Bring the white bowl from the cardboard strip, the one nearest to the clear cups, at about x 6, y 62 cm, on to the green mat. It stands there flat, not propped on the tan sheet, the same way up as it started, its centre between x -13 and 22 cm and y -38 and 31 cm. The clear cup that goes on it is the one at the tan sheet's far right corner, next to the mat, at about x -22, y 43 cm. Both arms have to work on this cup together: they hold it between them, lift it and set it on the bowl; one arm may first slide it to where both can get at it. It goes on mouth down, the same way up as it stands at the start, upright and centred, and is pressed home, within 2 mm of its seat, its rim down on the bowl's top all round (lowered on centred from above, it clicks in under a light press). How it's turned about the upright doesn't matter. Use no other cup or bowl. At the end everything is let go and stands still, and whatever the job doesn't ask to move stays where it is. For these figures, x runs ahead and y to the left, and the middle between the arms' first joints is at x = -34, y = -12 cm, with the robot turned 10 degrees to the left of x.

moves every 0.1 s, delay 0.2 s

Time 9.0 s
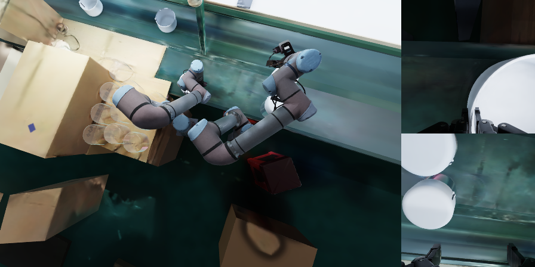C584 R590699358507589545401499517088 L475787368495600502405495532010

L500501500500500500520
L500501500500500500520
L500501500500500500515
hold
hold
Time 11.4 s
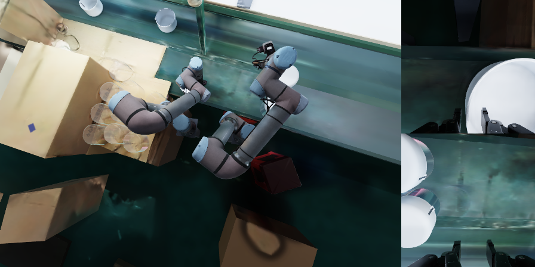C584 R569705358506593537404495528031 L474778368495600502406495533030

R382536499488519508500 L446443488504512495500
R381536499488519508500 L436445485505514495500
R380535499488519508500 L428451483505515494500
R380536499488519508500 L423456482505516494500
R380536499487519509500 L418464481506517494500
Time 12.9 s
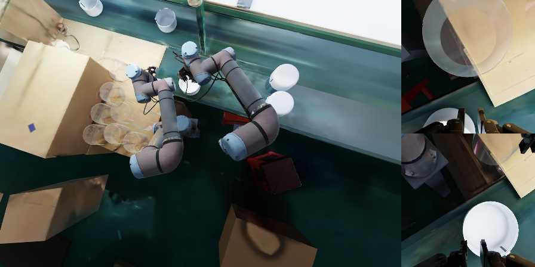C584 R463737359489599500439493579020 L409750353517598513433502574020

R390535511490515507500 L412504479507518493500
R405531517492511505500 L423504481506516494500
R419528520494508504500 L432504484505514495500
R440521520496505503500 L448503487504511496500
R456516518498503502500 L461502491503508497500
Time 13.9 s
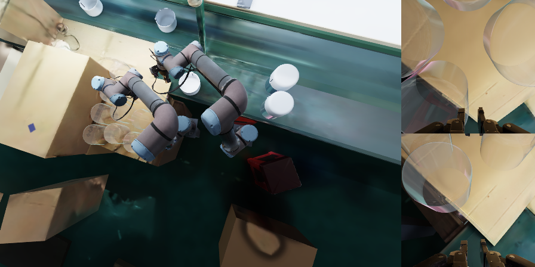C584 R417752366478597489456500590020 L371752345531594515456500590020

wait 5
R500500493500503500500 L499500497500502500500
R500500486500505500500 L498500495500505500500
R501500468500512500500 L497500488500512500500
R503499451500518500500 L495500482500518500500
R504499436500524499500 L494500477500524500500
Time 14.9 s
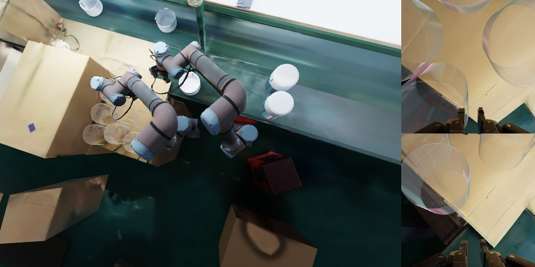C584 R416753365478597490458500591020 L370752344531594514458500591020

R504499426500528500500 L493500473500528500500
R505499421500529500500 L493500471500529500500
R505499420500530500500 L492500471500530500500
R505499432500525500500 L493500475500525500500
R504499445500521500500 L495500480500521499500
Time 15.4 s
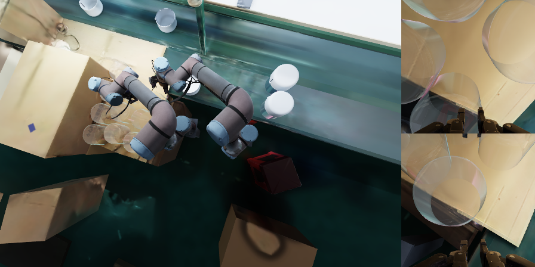C584 R416752347476597495480500598020 L369752338533594507481500598020

R503499464500514500500 L497500487500514499500
R503499478500508500500 L498500492500508499500
R502499488501504500500 L499500496500504500500
R502499494 L500500498
R501499497
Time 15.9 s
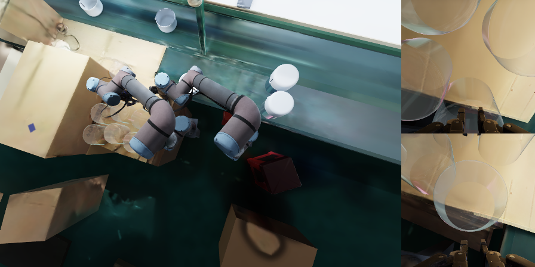C584 R417752332476597500500501600020 L367752332534594500500500600020

R501499499
hold
hold
hold
hold
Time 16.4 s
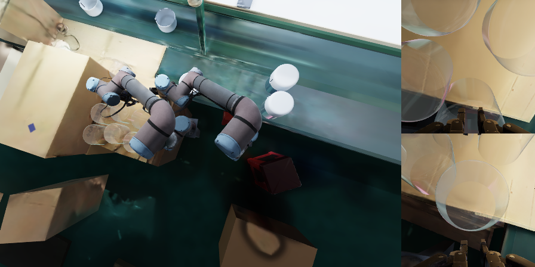C584 R417752331476597501501500600020 L367752332534594500501500600020

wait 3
R500505500 L499504500
R500510500 L499509500
R500522500 L499521500
R499533500 L499532500
R499543500 L500542500
R499549500 L501548499
R498549500 L502548499
R497547500 L503546499
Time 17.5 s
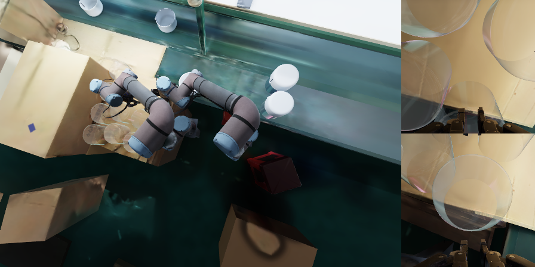C584 R417759331476597501501499600020 L367759332534594500501500600020

R495536500 L505535499
R493526499 L507525500
R492515499 L508514500
R491507499 L509507500
R492503499 L508502500
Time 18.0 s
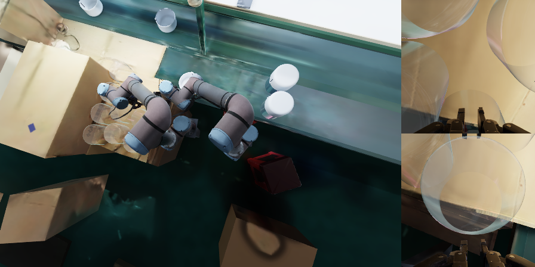C584 R416770331476597501501499600020 L368770332534594500501500600020

R492500500 L507500500
R495500500 L505499500
R497500500 L503499500
R498501500 L502500500
R498500500
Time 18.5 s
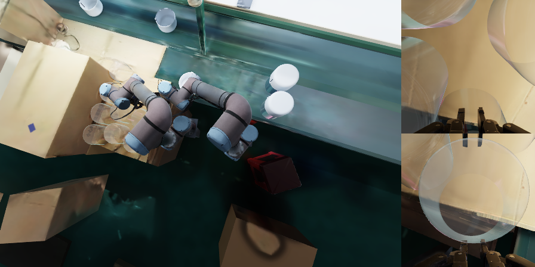C584 R414771331476597501501499600020 L370771332534594500501500600020

R498500500
R498500500
R498500500
hold
R498497500 L502497500
R498494501 L503494500
R500487505 L505487505
R502480510 L506480509
R505471520 L510473518
R508466527 L513468526
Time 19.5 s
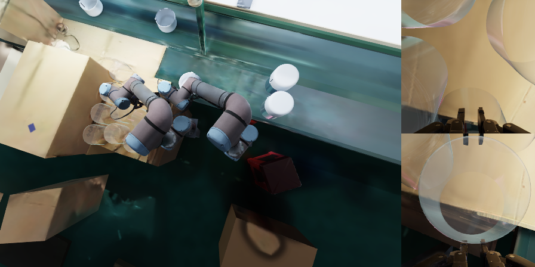C584 R414771331477597500501500600020 L370770332533594500501500600020

R513463537 L517465536
R516461544 L521464544
R519459552 L524462552
R522457557 L526460557
R526456562 L530458561
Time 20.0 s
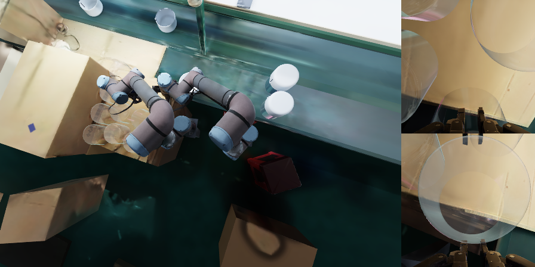C584 R418762340477597500501500600020 L374761341533594500501500600020

R530455564 L534457564
R542461559 L547463559
R554467553 L558469554
R566477542 L570478542
R575485533 L579486533
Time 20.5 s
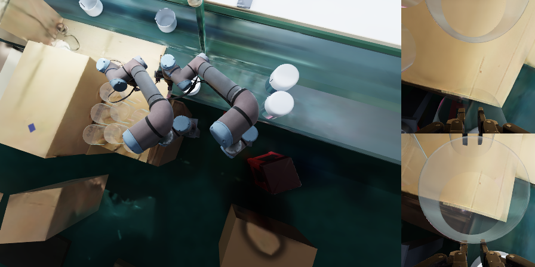C584 R427750358477597501501500600020 L383749359533594500501500600020

R579492525 L583492525
R580496520 L584497520
R577498517 L581499517
R574498515 L578500515
R568499513 L572500513
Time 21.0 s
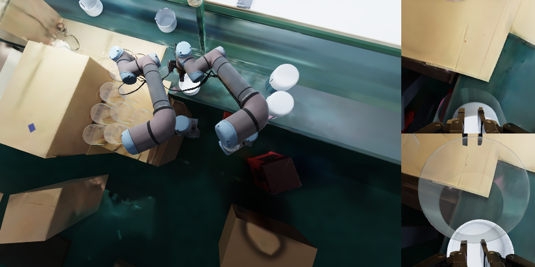C584 R449745368476597501501500600020 L405745369533594500501500600020

R563499511 L567500512
R554499510 L558500510
R547499508 L551499509
R536500506 L539499507
R527500504 L530499506
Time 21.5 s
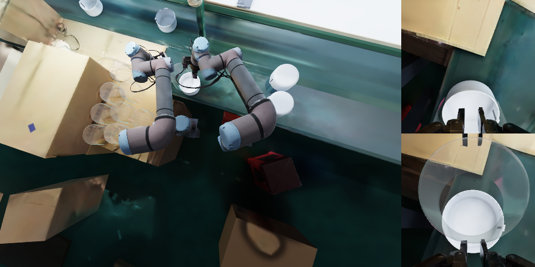C584 R470745373476597501501500600020 L426745373533594500501500600020

R516500503 L520500504
R509500501 L512500502
R504500501 L507500501
L504500500
L503500500
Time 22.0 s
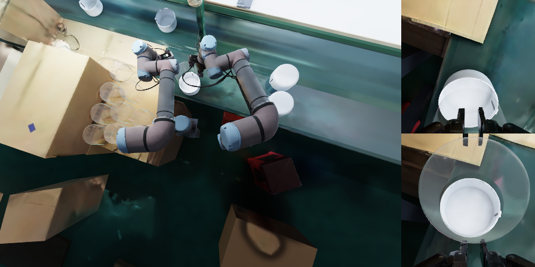C584 R478745374476597501501499600020 L434745375534594500501500600020

L502500500
L502499500
R498499499 L502499500
R498500499 L502500500
R498501499 L502502500
R498504498 L502504499
R498507498 L502507499
R497510498 L502510499
R497512498 L501512498
R497515498 L501515498
R497517498 L501517498
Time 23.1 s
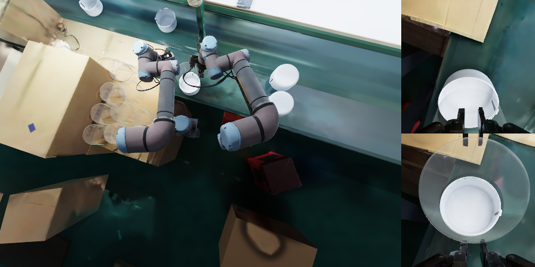C584 R478746374476597501501499600020 L435746375534594500501500600020

R497518498 L501518498
R497518498 L501519499
R497518499 L501518499
R497517499 L501518500
R497516500 L501516500
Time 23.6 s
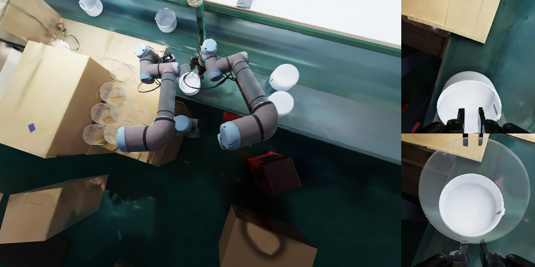C584 R478752373476597501501500600020 L435752374534594500501500600020

R497515500 L501515500
R497512500 L501512500
R497509499 L502510499
R497506499 L502507499
R497504499 L502504499
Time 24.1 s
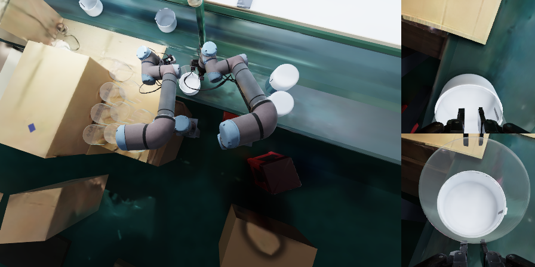C584 R478756373476597501501500600020 L434756374533594500501499600020

R497503499 L502503499
R497502499 L502502499
R498502499 L502502499
R498502499 L502502499
R498502499 L502501499
R498502499 L502501499
R500501499 L500501499
R502501499 L498500499
R506497499 L494496499
R510493499 L490492499
R511478499 L489479500
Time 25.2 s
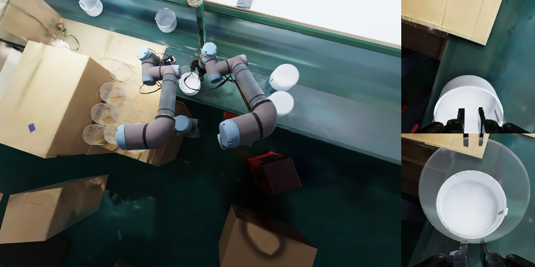C584 R478757373476597501501499600020 L434756374534594500501499600020

R509466499 L490466501
R506453500 L493454501
R504444500 L495444500
R502449500 L497449500
R501456500 L498455500
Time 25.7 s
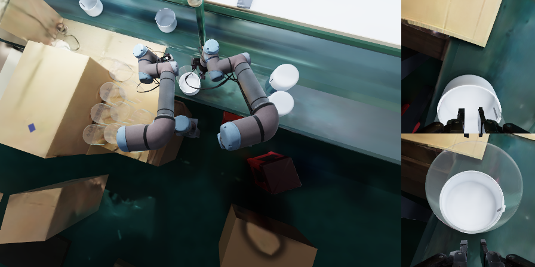C584 R481750373476597501501500600020 L432750374534594500501500600020

R500469500 L499469500
R500480500 L499480500
R500489500 L499489500
R500494500 L499494500
R500497500 L499497500
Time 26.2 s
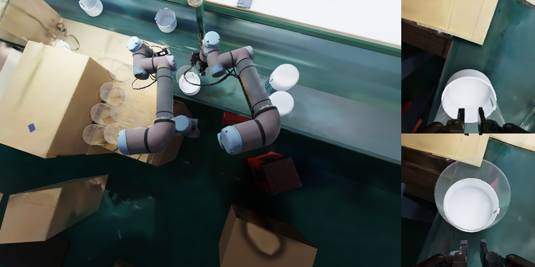C584 R481738373476597501501500600020 L431738374534594500501500600020

L500498500
hold
hold
hold
hold
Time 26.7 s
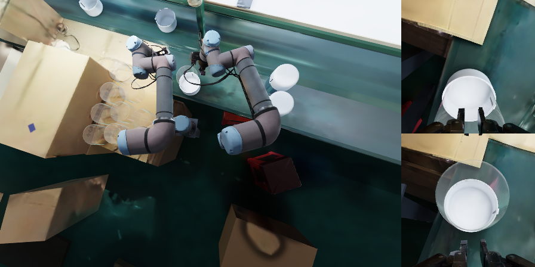C584 R481737373476597501501500600020 L431737374534594500501500600020

hold
hold
hold
hold
hold
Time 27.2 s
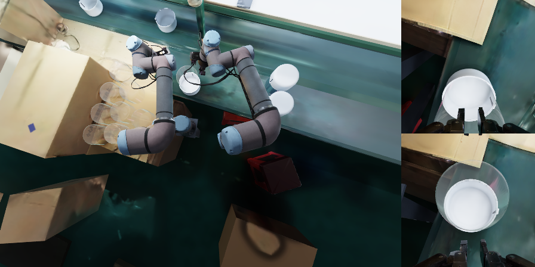C584 R481737373476597501501500600020 L431737374534594500501500600020

hold
hold
hold
hold
hold
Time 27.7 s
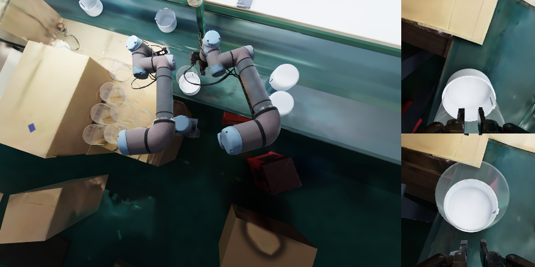C584 R481737373476597501501500600020 L431737374534594500501500600020

done
